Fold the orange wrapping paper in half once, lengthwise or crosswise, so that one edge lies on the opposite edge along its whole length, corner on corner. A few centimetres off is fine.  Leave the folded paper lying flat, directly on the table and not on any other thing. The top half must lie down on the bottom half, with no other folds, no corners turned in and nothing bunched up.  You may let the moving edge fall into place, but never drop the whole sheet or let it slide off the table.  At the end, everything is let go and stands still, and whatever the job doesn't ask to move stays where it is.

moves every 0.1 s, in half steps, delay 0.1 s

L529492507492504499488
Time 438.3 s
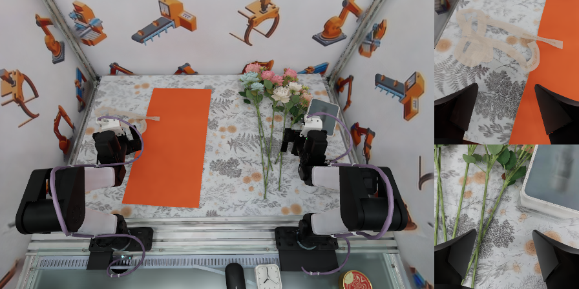C560 R583698371510543590600496491092 L411696370478539590597499524093

L557486513482508500488
L570476520479510499493
L574460525479508499489
L569462518476504499489
L566472511473502499492
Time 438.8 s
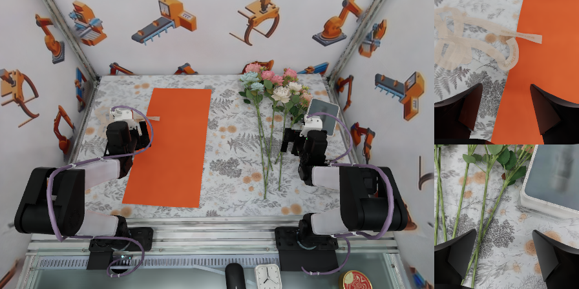C560 R583698371510543590600496491092 L425694374487550586599501514070

L568480507472502500489
L569490506467502501490
L565498504466502502493
L567508503466502502494
L568512501466502502495
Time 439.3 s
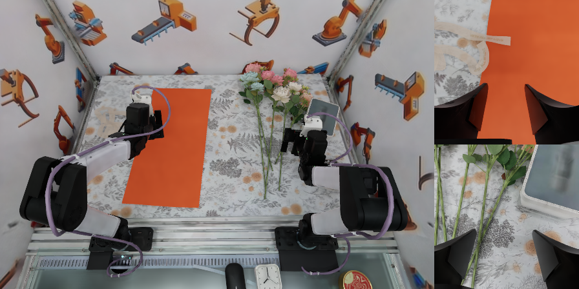C560 R583698371510543590600496491092 L441689378494562578600501507058

L565514501468502502500
L569514503468504502495
L572514503468504502495
L569512506471504503500
L572514503470506504495
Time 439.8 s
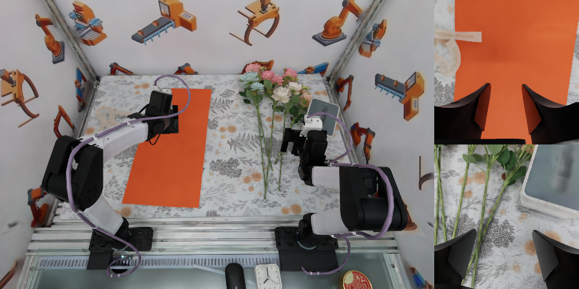C560 R583698371510543590600496491092 L457691382498575566600501501050

L570516500468506502495
L570516500470506501500
L549514491476504502500
L540512486477504501494
L535510487478504502494
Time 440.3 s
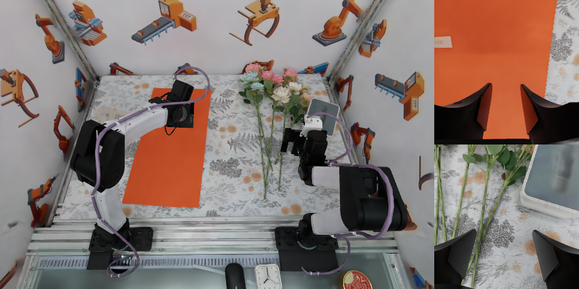C560 R583698371510543590600496491092 L468693385500582557600502497044

L538508493480504501500
L536508491483506501500
L530510486483504501500
L526510487483504501500
L525508490486504501500
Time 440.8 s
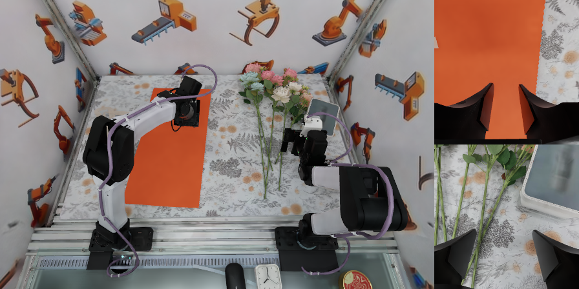C560 R583698371510543590600496491092 L474694386502586551600501495040

L524508488486504501500
L524508488486504501500
L521506488488502502500
L514506489490502500500
L509506485491502502500
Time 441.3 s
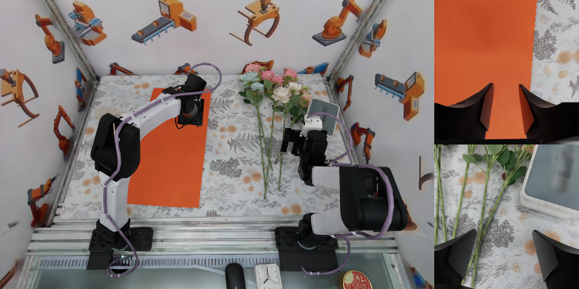C560 R583698371510543590600496491092 L477695387503588548600501493040

L507504487491502502500
L507504489493502501500
L508504491494502502500
L508504491494502502500
L506504492494500502500
L506504492494500502500
L506504492494500502500
L506504492494502502500
L506504492494502502500
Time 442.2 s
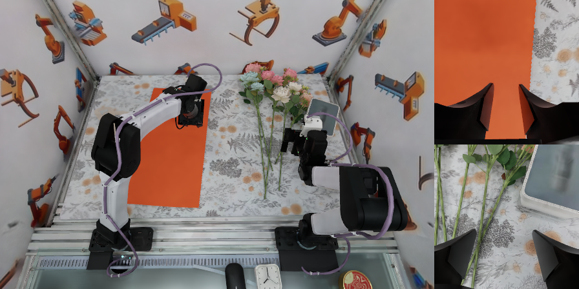C560 R583698371510543590600496491092 L477695386503588547600501493040

L505504491
L505502491
L505502493
L505502493
L505502493
L505502493
L505502493
L505502493
L505502493
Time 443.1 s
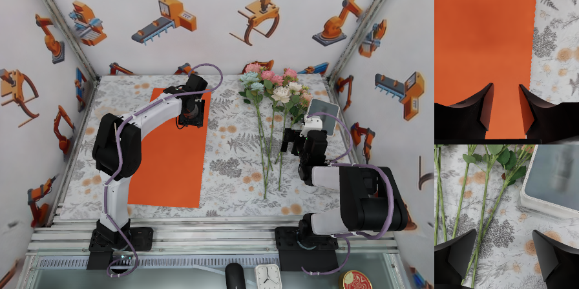C560 R583698371510543590600496491092 L478695386502589546600501493040

L503502495
L502502496
hold
hold
hold
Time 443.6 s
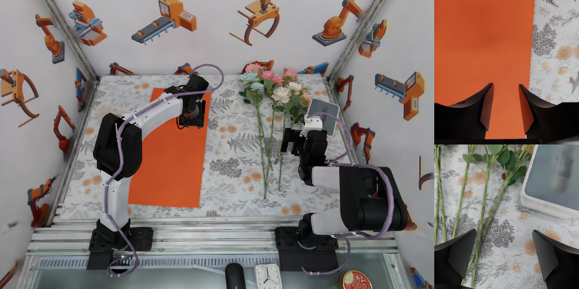C560 R583698371510543590600496491092 L478695385502589545600502492040

hold
L522514498
L542528497500496500500
L557538495
L556540496
L535526502504494502500
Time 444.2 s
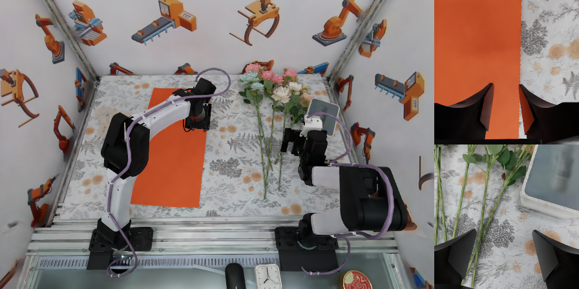C560 R583698371510543590600496491092 L487701382503591542600501491040

L519518510507492502500
L510514518508490501500
L505512519508492501500
L505516519510494500500
L502514519511496501500
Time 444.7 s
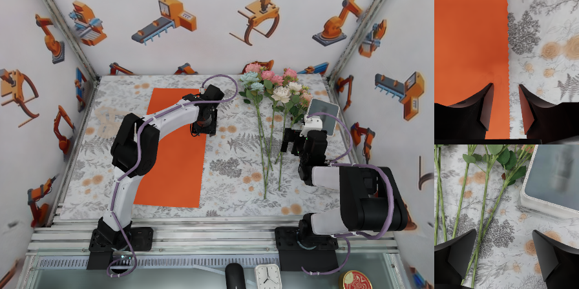C560 R583698371510543590600496491092 L489706381502591540600501493040

L502516519511496501500
L499522514510496502500
L495530509505498503500
L492532506505498503500
L490532503504498505500
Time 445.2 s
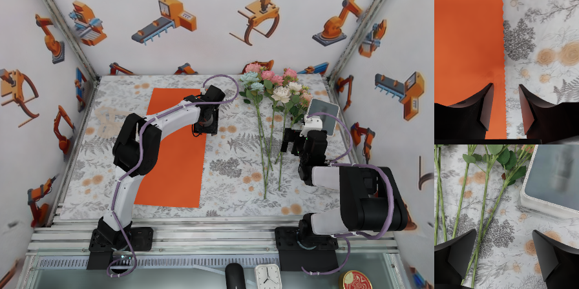C560 R583698371510543590600496491092 L491707384503590543600499494040

L488528502504498505500
L490522503504498505500
L490518503504498505500
L488518502504498505500
L488518502504498505500
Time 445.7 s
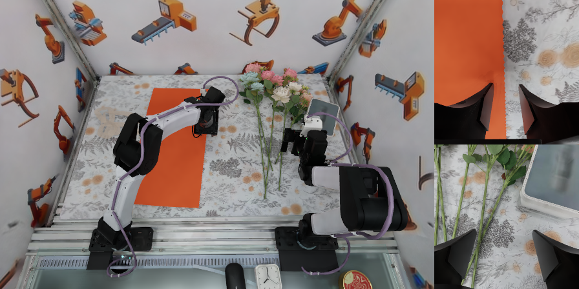C560 R583698371510543590600496491092 L491708384503590543600499494040

L488518502504498505500
L488518502504498505500
L488518502504498505500
L488514502
L491508505
L493508503
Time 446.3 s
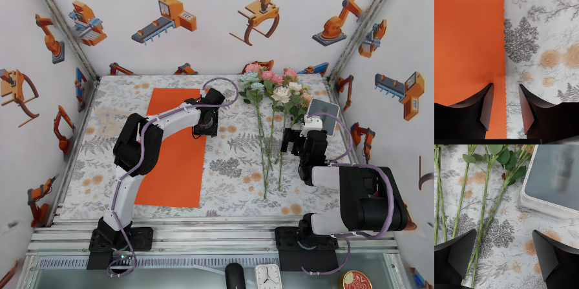C560 R583698371510543590600496491092 L491709383503590544600500494040

L491508502
L491508502
L491508502
L491508502
L491508502
L491506502
L494502502
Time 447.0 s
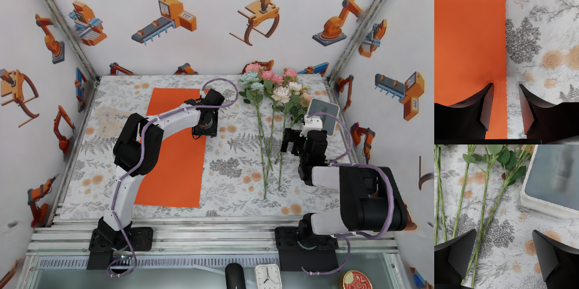C560 R583698371510543590600496491092 L490710383502590544600500495040

L494502502
L494502502
L496502501
L496502501
L496500501
L496500501
L496500501
L496500501
L496500501
L496500501498500501460
L496500501498500501460
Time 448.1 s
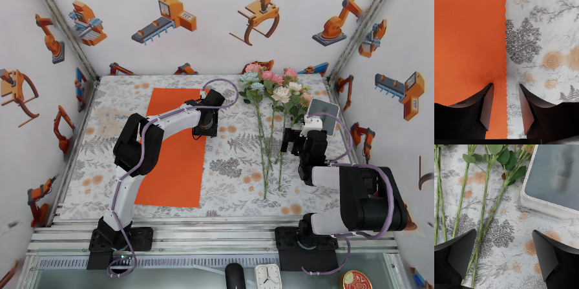C560 R583698371510543590600496491092 L489710384499589546600503496022

L502488499499500498479
L501478494496502498492
L501478494496500498492
L501478494496500498492
L501478494
L501478494
L501478494
L502478496
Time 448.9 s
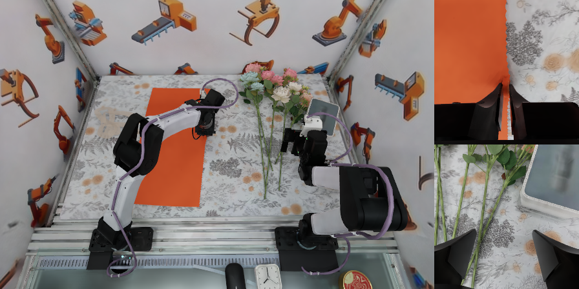C560 R583698371510543590600496491092 L490710384500589546600502495009

L504478499
L506482501
L507484502
L508486504
L508486506
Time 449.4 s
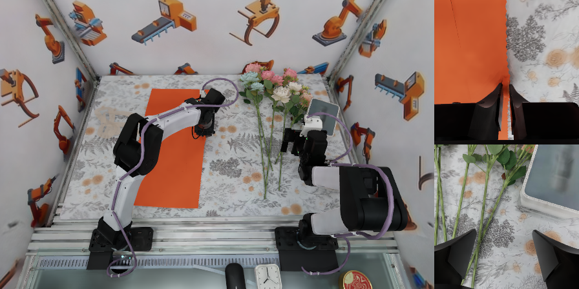C560 R583698371510543590600496491092 L489709383499590544600504495009

L509486505
L509486505
L509486505
L508486506
L509486505
L509486505
L509486505
L507444505502502496492
L507400505503504497492
L511360507503504482492
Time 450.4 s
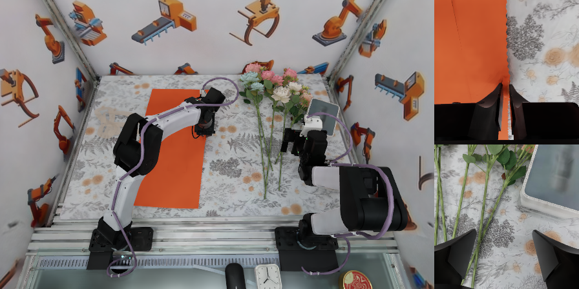C560 R583698371510543590600496491092 L490705383500590543600503495009

L511342501503502469492
L509336492500502459492
L506340492496500454492
L509350492495500453492
L516358487493502454492
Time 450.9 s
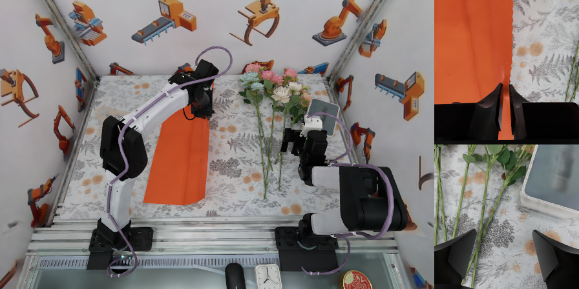C560 R583698371510543590600496491092 L492674386520587546598481495009

L515382483492504458492
L513400481493504462492
L497434484494504464492
L484454487495504465492
L470480491497502464492
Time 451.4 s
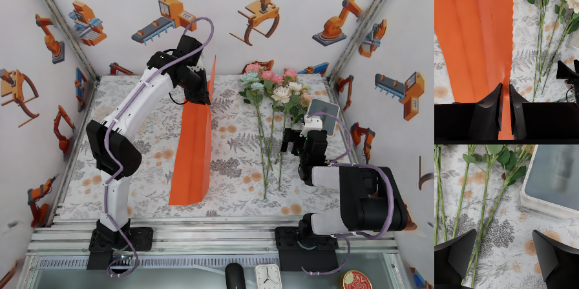C560 R583698371510543590600496491092 L491658384538583542592460496009

L466498502500502462492
L463518512504502458492
L462526520509504454492
L462530523514506450492
L462526526517506448492
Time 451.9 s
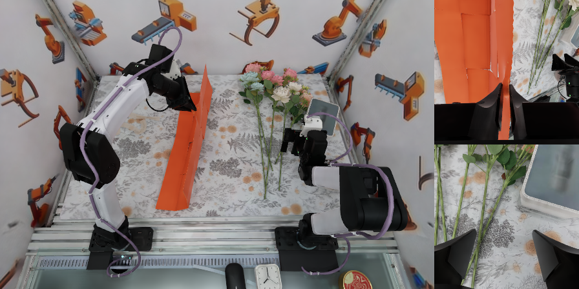C560 R583698371510543590600496491092 L478667382551578537582443506009

L479508525520508455492
L482508525523510455492
L479510522525510454492
L479514515521510460492
L467522517520508461492
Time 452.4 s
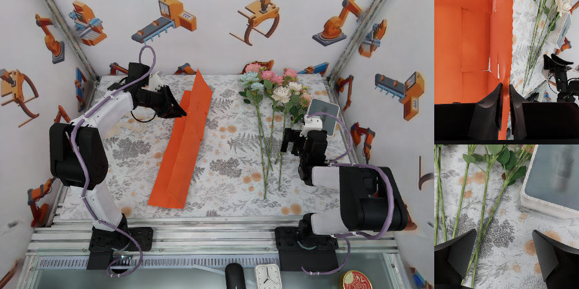C560 R583698371510543590600496491092 L469676383567564538566426508009

L465526518520508461492
L474528513519508466492
L469544510513508469492
L469556510512510470492
L474558506508510475492
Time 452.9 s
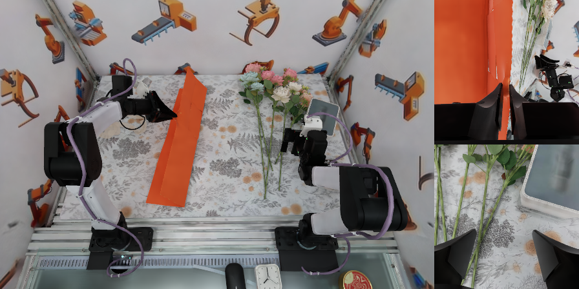C560 R583698371510543590600496491092 L460681386576549542552415504009

L473558501506508479492
L477548498509510482492
L482544497510510484492
L483546495510510487492
L487546493508508491492
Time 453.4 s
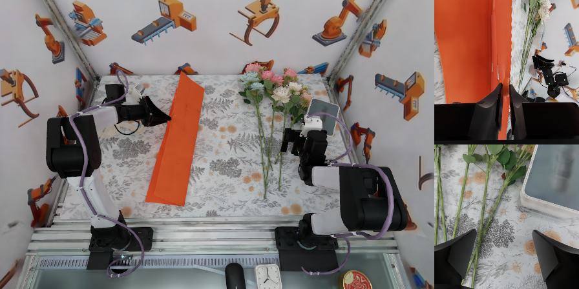C560 R583698371510543590600496491092 L454688387580542543544411504009

L491542492508508494492
L492538491508508494492
L492538491506508495492
L491540489506508495492
L491542489506508495492
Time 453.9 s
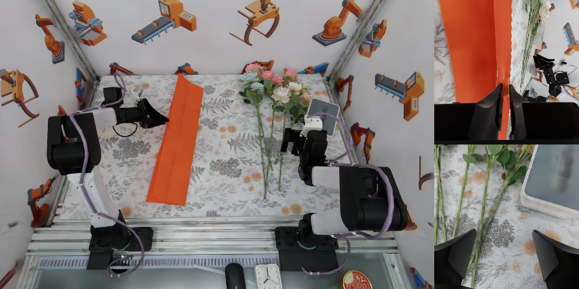C560 R583698371510543590600496491092 L452691388581540543543410503009

L494536489506508495492
L497532490505506496492
L501526489505506496492
L502526490505506496492
L502526490505506496492
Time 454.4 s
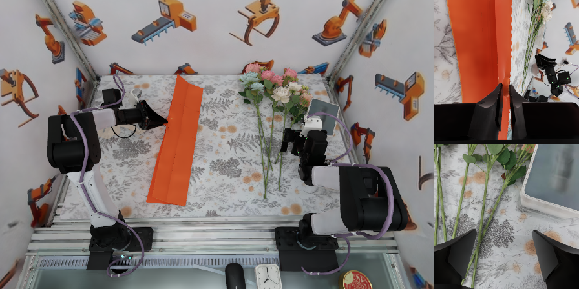C560 R583698371510543590600496491092 L451692388581540542543410503009

L502524490503506495492
L502524490503506495492
L502526490503506495492
L502524490505506496492
L502524490503506495492
L502526490503506495492
L502526490505506496492
L502524490503506495492
L502524490503506495492
L502524490505506496522
L502526490503506495522
L502524490503506495518
L502524490505506496500
L502526490503506495500
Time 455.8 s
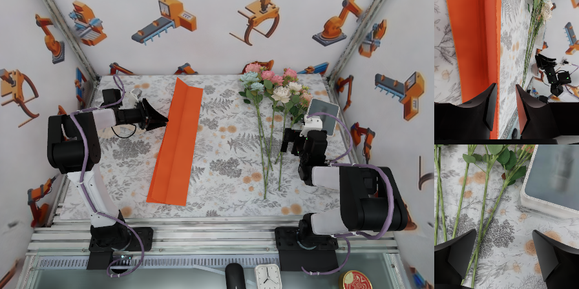C560 R583698371510543590600496491092 L451692388581540542543410503030

L502526490503506495500
L502524490505506496500
L480510488504506502515
L457494486505506509515
L445466483504506520525
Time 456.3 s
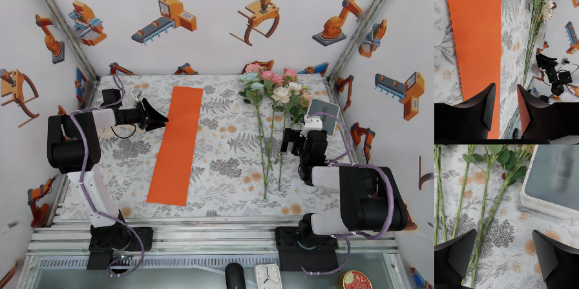C560 R583698371510543590600496491092 L449693387581542542545411503044

L442438483507506531516
L455420477507508538520
L465412469507508541510
L469442471504508533506
L473476473500506526500
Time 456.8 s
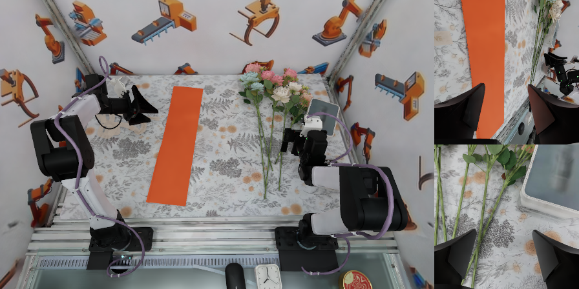C560 R583698371510543590600496491092 L439677387572554544562421497070

L475504476495504519500
L480512482494502512500
L484508493500502510500
L484506500503504507500
L484510503506504508500
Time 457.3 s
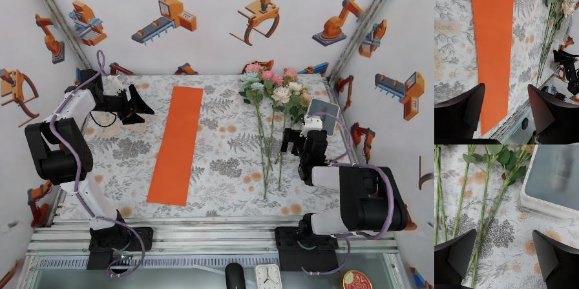C560 R583698371510543590600496491092 L437678384567562541567426501070

L485510504507504505500
L488510504505504503500
L493510503
L494508502
L495508504
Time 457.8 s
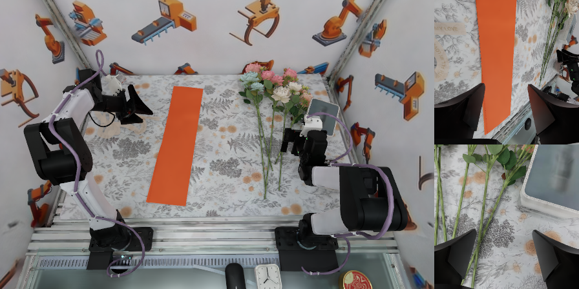C560 R583698371510543590600496491092 L435678384566562541569427499070

L495508504
L495508504
L495508504
L495508504
L495508504
L497508503
L498508501
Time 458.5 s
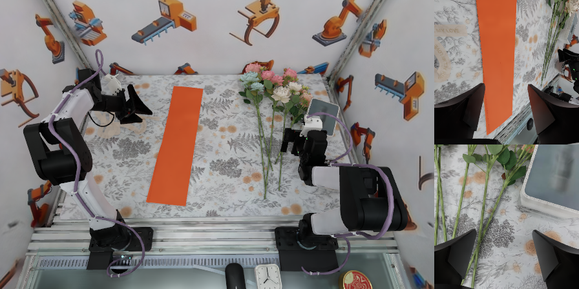C560 R583698371510543590600496491092 L434678384566562542569428497070

L500510500
L501510502
L501508502
L501508502
L501508502
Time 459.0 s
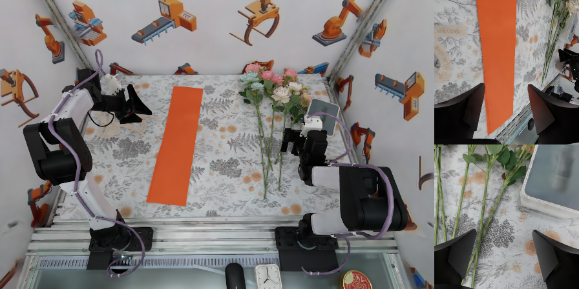C560 R583698371510543590600496491092 L434678384566562542570428497070

L500510500
L502510499
L502508499
L502508499
L502508499
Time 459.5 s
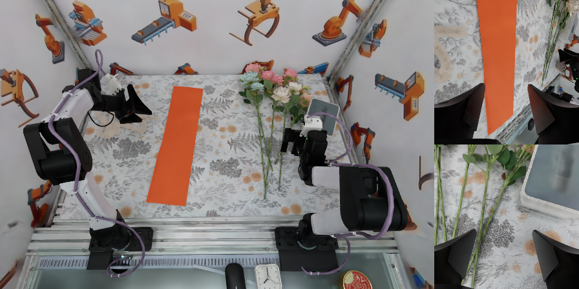C560 R583698371510543590600496491092 L434678384566562542570428497070

L502508499
L502508499
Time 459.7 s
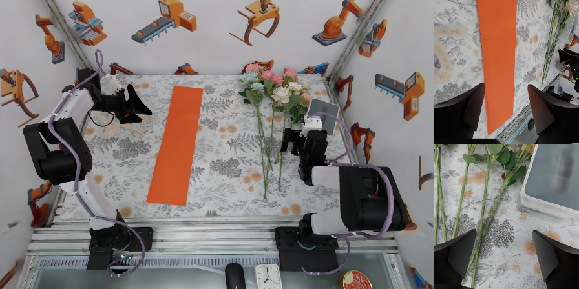C560 R583698371510543590600496491092 L434678384566562542570428497070

done
